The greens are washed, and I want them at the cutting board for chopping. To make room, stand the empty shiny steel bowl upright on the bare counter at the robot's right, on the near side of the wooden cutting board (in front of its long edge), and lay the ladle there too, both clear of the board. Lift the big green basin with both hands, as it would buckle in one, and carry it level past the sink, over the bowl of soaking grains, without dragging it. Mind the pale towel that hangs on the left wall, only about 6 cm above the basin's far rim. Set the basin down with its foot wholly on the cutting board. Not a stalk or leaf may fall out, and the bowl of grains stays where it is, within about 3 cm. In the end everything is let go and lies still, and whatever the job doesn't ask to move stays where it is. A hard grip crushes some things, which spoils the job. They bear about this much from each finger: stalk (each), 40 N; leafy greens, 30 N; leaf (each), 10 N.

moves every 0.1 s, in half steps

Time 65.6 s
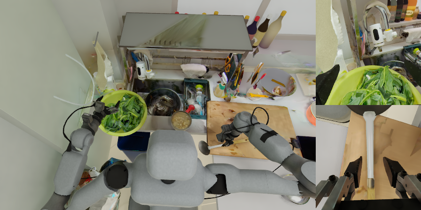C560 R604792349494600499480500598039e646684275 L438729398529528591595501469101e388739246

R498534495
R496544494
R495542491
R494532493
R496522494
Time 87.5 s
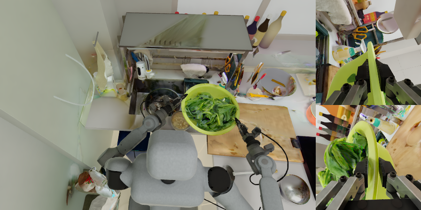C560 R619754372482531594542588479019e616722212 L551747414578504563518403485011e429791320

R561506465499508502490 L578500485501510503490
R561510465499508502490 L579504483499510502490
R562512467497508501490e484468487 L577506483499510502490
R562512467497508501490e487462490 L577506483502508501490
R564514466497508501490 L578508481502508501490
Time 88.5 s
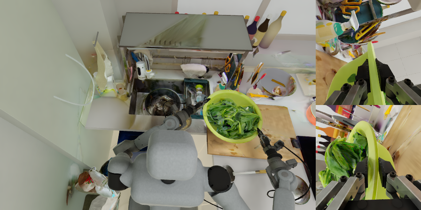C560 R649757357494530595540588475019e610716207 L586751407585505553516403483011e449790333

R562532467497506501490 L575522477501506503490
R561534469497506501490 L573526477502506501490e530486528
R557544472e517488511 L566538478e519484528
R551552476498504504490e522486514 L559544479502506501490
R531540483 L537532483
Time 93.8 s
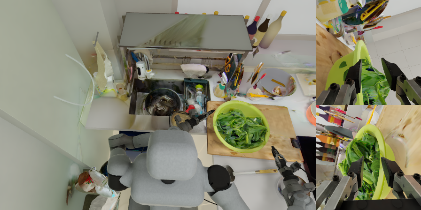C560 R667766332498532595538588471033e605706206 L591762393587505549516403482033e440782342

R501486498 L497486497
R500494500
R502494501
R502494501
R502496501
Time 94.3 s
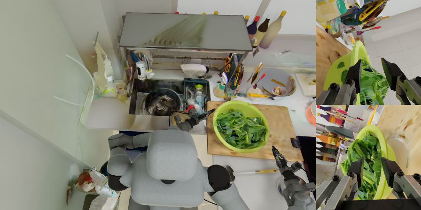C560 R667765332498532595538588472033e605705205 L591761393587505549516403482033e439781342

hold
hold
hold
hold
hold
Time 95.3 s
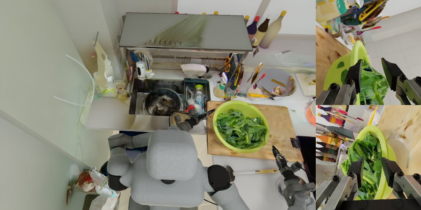C560 R667765333498531595538588472033e605705205 L591761393587505549516403482033e439781342

hold
hold
hold
hold
hold
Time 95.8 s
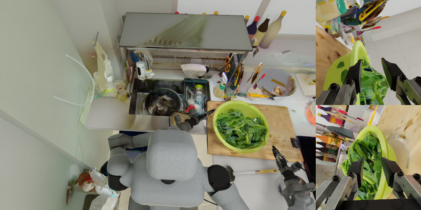C560 R667765333498531595538588472033e605705205 L591761393587505549516403482033e439781342

done
